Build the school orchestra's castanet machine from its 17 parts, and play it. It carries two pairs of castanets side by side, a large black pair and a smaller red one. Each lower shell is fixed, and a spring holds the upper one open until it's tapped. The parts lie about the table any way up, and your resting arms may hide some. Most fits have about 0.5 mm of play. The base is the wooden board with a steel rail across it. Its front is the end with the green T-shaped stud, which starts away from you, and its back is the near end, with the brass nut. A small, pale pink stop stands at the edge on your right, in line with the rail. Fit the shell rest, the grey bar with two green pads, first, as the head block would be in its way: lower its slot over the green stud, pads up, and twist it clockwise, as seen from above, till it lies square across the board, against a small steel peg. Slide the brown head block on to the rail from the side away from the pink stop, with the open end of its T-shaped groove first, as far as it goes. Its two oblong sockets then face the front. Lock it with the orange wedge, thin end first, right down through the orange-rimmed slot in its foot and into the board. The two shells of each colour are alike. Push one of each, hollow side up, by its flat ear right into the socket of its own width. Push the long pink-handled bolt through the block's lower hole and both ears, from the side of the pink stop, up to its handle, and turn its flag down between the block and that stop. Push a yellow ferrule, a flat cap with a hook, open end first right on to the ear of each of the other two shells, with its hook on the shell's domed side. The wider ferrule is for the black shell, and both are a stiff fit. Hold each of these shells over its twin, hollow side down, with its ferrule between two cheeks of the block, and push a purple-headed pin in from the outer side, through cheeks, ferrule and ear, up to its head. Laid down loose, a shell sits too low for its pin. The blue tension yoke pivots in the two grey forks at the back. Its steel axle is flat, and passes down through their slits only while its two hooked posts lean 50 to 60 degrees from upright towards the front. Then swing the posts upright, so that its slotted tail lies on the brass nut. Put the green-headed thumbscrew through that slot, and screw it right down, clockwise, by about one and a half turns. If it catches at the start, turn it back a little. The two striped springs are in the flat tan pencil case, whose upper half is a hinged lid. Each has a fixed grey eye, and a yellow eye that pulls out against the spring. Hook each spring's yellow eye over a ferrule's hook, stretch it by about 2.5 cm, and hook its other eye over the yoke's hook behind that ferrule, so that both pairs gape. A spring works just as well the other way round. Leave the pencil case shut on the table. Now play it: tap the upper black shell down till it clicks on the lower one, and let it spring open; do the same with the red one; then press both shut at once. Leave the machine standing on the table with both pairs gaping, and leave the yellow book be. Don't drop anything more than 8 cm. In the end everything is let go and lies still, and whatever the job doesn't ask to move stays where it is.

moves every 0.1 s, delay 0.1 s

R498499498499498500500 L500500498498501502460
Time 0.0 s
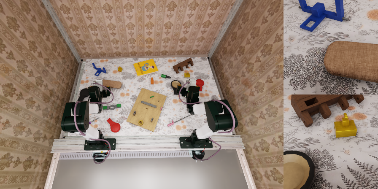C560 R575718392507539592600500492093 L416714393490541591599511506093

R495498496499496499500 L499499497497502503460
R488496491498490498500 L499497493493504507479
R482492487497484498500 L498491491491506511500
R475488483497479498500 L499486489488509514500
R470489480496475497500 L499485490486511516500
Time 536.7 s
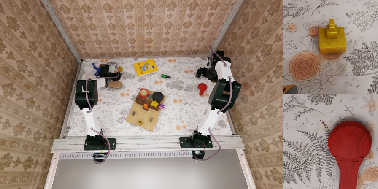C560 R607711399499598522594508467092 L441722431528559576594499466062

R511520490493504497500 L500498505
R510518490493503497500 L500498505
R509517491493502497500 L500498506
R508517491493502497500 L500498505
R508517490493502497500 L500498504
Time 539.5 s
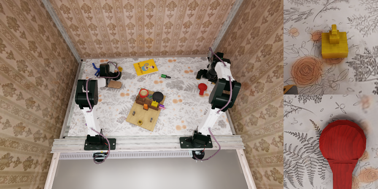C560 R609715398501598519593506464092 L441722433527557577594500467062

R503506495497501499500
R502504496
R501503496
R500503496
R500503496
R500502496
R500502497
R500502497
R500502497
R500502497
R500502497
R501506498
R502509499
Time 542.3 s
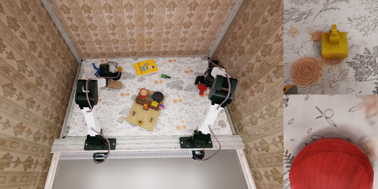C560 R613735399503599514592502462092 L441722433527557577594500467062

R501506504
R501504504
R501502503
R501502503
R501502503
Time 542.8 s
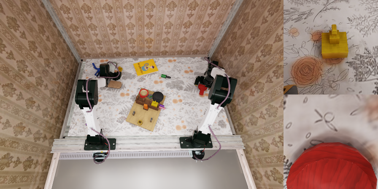C560 R613737399503599514592502462092 L441722433527557577594500467062

R501502503
R500502502
R501501502
R501501503
R500501502
R500501503
R500501502
R500501502
R500501502
R500501503
R500501502
R500501502
R500501502
R500501502
R500501502501500500460
R500501502501500500460
R500501501501500500460
R500501501500500500460
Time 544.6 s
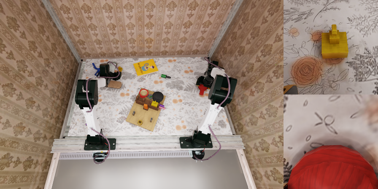C560 R613737400504599515592502462067 L441722433527557577594500467062

R500501501500500500460
R500501501500500500460
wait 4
R500498501 L499501499501500499500
R500496501 L499501499502500499500
R500491501 L498503498506500497500
R500487501 L497506496507500497500
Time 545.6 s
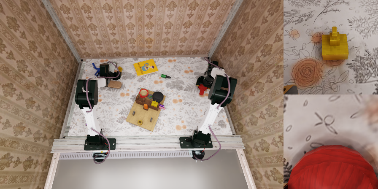C560 R613737400504599515592502462067 L441721433527556578594500467062

R500486501 L497510494506500497500
R500483502 L498511493505500496500
R500481501 L498508494506500496500
R500479500 L498507493506500496500
R500478500 L498506494505501496500
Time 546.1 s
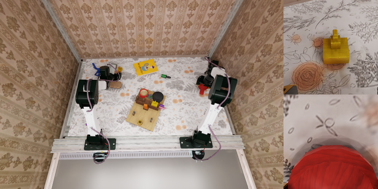C560 R613736400504599515592502462067 L441722433527548583595502468062

R499478499 L498506494505501496500
R499478499 L498506493505501496500
R499479499 L497507492503501496500
R500479500 L498507493501502497500
R500480501 L498505493500502497500
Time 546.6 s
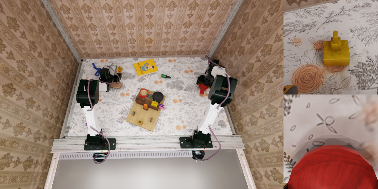C560 R613735400503599514592502462067 L441723433528542586595502469062

R500480501 L498505493499502498500
R500480501 L498506493499502498500
R500481501 L498507492498502498500
R500481501 L498507492498501498500
R500481501 L498507492498501498500
R500481501 L498507492498501498500
R500481501 L498507492498501498500
R500481501 L498507492498501498500
R500481501 L498506493
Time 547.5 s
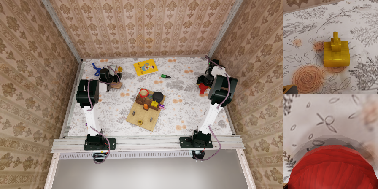C560 R613734400503599514592502462067 L441723432528542586595502469062

R500482501 L499502496
R500485500
R500487500 L501498500
R500490501 L501498500
R500493502
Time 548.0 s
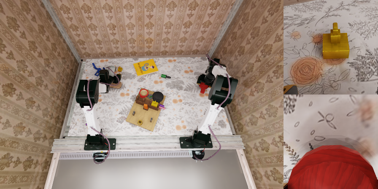C560 R613732400503599514592502462067 L440725431529543586595500468062

R501494502
R501495502
R501495502
R501495502
R500495502
R501495502
R501495502
R500495502
R501495502
R501495502
R500495502 L501500504
R501495502 L503502507
R501495502 L507507517
R501495502 L511511526500499500500
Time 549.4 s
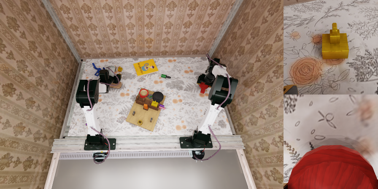C560 R613731400503599514592502462067 L440725431529543586595500468062

R500495502 L513513533
R501495502 L513511532
R501495502 L513509526500497500500
R500495502 L510510521499497501500
R500495502 L507512518498496501500
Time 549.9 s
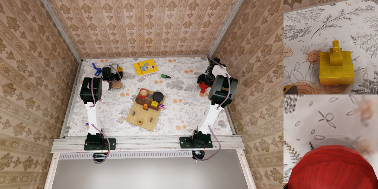C560 R613731400503599514592502462067 L443728441531540586594499467062

R501495502 L504512517497497501500
R501495502 L503510513497497502500
R501495502 L503510511497497502500
R501495502 L504510511497497502500
R501495502 L504510511497497502500
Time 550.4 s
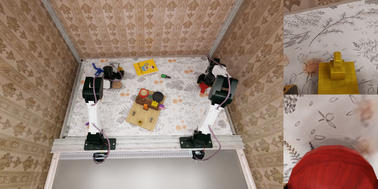C560 R613731400503599514592502462067 L444730445530540587595499467062

R500496502 L505511510497497502500
R500497501 L504511510497497502500
L504510510498497501500
L503510509498497501500
L503509507497497502500
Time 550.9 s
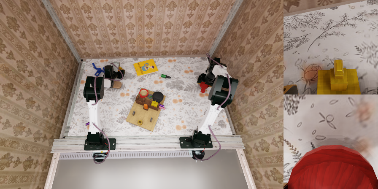C560 R613730400504599515592502462067 L445731447530540587595499468062

L503506506498497502500
L503505506498498502500
L503505505498498502500
L502505505498498502500
L503505505498498502500
L503505505498498502500
L502505505498498502500
L502505505498498502500
L502505505498498502500
L502505505498498502500
L503504506499498502500
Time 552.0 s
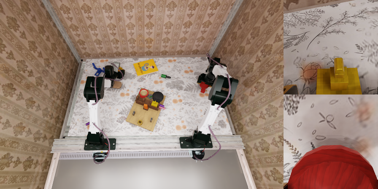C560 R613730400504599515592502462067 L445732448530541586595498468062

L502505504
L502506502
L500506501
L500505501
L500504501
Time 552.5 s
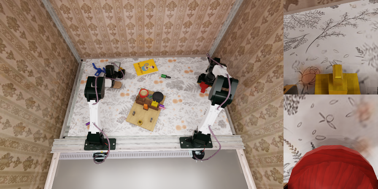C560 R613730400504599515592502462067 L446732449529541586595499469062

L500504501
L500504501
L500504501
L500504501
L501502501
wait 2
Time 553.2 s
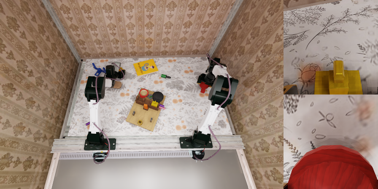C560 R613730400504599515592502462067 L446734449528542586595499469062

hold
hold
L500499500500500500460
L500500500500500500460
L500500500500500500460
L500499500500500500467
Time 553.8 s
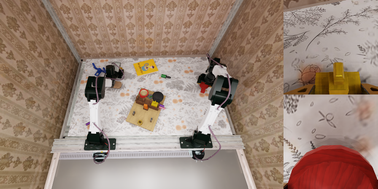C560 R613730400504599515592502462067 L446733449528542586595500470033

L500500500500500500467
L500500500500500500467
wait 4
L500497500
L500493500
L501485498
L502477495499500500490
L507468485495499499490
L512460474493499499490
L512460476495499498490
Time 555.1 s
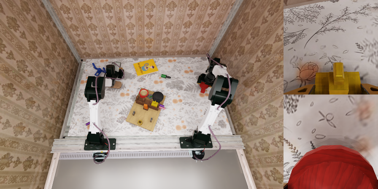C560 R613730400504599515592502462067 L447732448527546585595499470033

L513460471495498498490
L512466467493497498490
L512472458489497498490
L509475468492497498490
R496498499 L509473468493497499490
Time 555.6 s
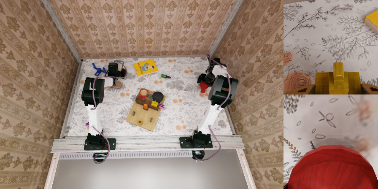C560 R613730400504599515592502462067 L454723437528554580595495470033

R492496498501500501490 L508475464493496500490
R490494498 L511475456491496501490
R492495499 L509475465494496500490
R483491498502499502490 L509473466494496500490
R474489495503498504490 L506476463494495501490
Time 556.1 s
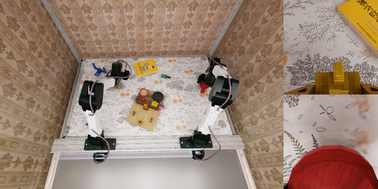C560 R612728398504599515592503461067 L462716427526561575596494472033

R467486493503498505490 L508477456492495503490
R473487497504498504490 L506479463494496502490
R470486497504499505490 L505478464495496502490
R465487494503499507490 L503480461495495503490
R459484491503498508490 L505478456494494504490
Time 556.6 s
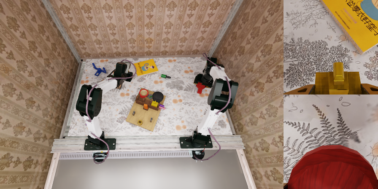C560 R603723395502598518593505462067 L468709416522567571596495474033

R466487494503498507490 L504480463496495503490
R465486493503499508490 L503479463497495504490
R464487491502499509490 L501480462497494505490
R458485487501499510490 L504477458497494506490
R465488491500499508490 L502478466498495504490
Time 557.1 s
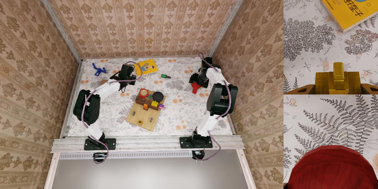C560 R590716392497597523593512465067 L475704403517573567597500476033

R465487489500499509490 L500475467499495504490
R464488487499499509490 L500472468501494504490
R458486483498499510490 L504466464502494505490
R464488487498498509490 L504465472504495503490
R465487487498499509490 L502465472505495503490
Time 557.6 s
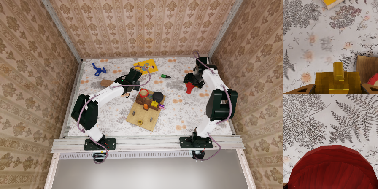C560 R577709388490596526593519467067 L482700390511576564597507475033

R464488486497499509490 L499467470505494504490
R459485484498499510490 L501466465505494505490
R465487487498498509490 L500468472505495503490
R465486487498499509490 L498467473506495503490
R464486486497499509490 L496467471506494504490
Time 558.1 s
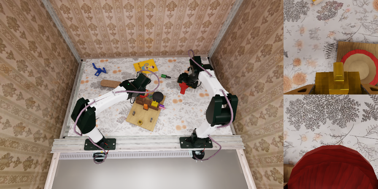C560 R565703384482595527592526470067 L489694378507575565596513474033

R459483485497499510490 L498465466507495505490
R465484488497498509490 L497468472507496503490
R466480490498499509490 L494469473508495503490
R464477491498499509490 L493469472508495504490
R459474489499498510490 L497465468510495504490
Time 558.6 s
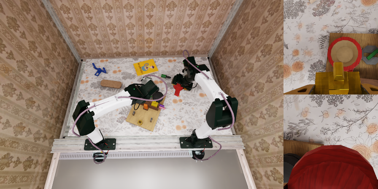C560 R553699378476594524590531470067 L495687367503572569594521474033

R465477491499498509490 L496470474508496503490
R466477491498498509490 L493474476509496504490
R464477490497499509490 L493477475510496505490
R458475488497498510490 L497475471511497506490
R465480490497498509490 L497480477509498505490
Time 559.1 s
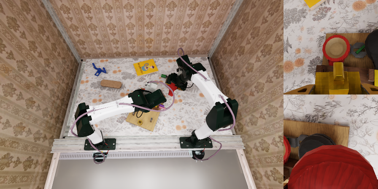C560 R541691374469592523589537472067 L501678354504566575593525474033

R469481491496498509490 L495481479510497506490
R469482491496499508490 L494480478511498506490
R465480490496498508490 L499476473513499506490
R469485492496498507490 L497480478511499505490
R475490494495498506490 L496479481512499505490
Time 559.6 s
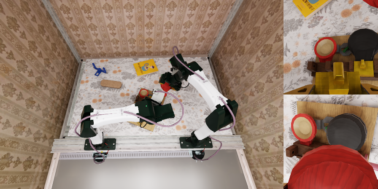C560 R530684370462590521586543474067 L509671341507559581591529471033

R480494496494499505490 L496478481514500506490
R482496498495499504490 L497478482514500505490
R483499499495498504490 L499482486512501505490
R487503501495498503490 L497487496511500506490
R489504502496498502490 L495493509509498506490
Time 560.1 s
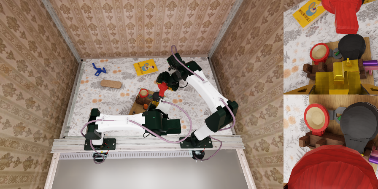C560 R525680367459589520585546473067 L514667331510551585589533470033

R490503503496498502490 L495498515507498506490
R490503503497498502490 L496501519505498507490
R490503503497498502490 L499504521504499507490
R490503504497498502490 L499506523504499507490
R490503504497498502490 L499507521503499507490
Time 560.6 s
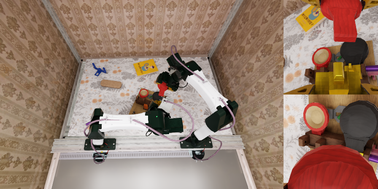C560 R525680367459589520585546473067 L516668334508549587589536471033

R490503504497498502490 L498508517503500507490
R490503504497498502490 L497510514502500508490
R490503504497498502490 L496510513502500508490
R491503502497498502490 L495510513501499507490
R494502500498498502490 L494510512501499507490
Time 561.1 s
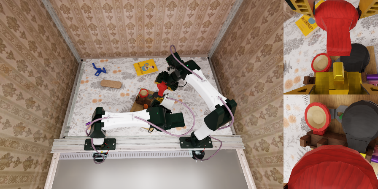C560 R524681368458589518585546472067 L519669338508548587588538471033

R496500499 L494511511501499507490
R498499500 L494511510500499507490
L493510508500499507490
L492509507500499507490
L491507505500499506490
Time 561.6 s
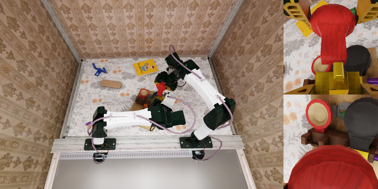C560 R523681368457589517584546472067 L520671340506548588587540472033

L491505505500499505490
L491505505500499505490
L491505505500499505490
L491505505500499505490
L491505505500499505490
L491505504500500505490
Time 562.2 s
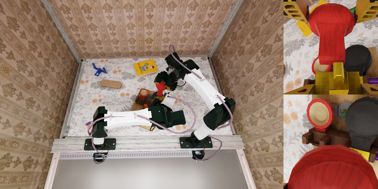C560 R523681368456588516584547473067 L520671341506548588587541472033

L493504502500500504490
L495500501
L497497500
L497497500
L497497500
L497497500
L497497500
L497497500
L497497500
L497497500
L497497500
L498497500
L498497500
L498496500
L498497501
L498497502
L499498504
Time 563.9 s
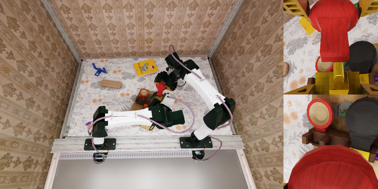C560 R523681368456588516584547473067 L518673342504548587585544472033

L499499506
L500499507
L501499506
L502497505500501497490
L503496504500501497490
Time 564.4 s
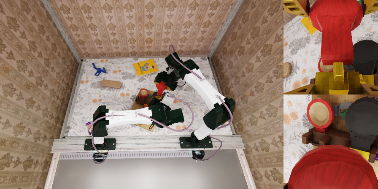C560 R523681368456588516584547473067 L518675344502548588584547472033

L502495504500501496490
L502494504500501496490
L502494503500501496490
L502492502500501495490
L501492500500501495490
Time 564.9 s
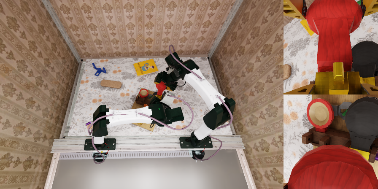C560 R523681368456588516584547473067 L518676346502548588583548472033

L501492500500500495490
L501491500500500496490
L501491500500500495490
L501491500500500495490
L501491500500500495490
L501491500500500495490
L501491500500500495490
L500491500500500496490
L500493500500500497490
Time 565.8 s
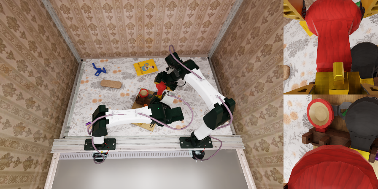C560 R523681368456588516584547473067 L518676346503548588584547472033

L501495500
L501498500
L501498500
L501498500
L501498500
L501498500
L501498500
L501498500
L501498500
L501498500
L501498500
L501498500
L501498500
L501498500
L501498500
hold
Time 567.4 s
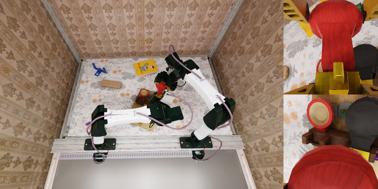C560 R523681368456588516584547473067 L518674346504548588585545471033

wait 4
L500500501
L501500501
L501501502500500499490
L502501502
L502502502
L501502502
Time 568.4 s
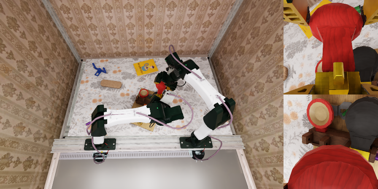C560 R523681368456588516584547473067 L519674346504548588585544472033

L501502503
L501503503
L501503503
L501503503
L501503503
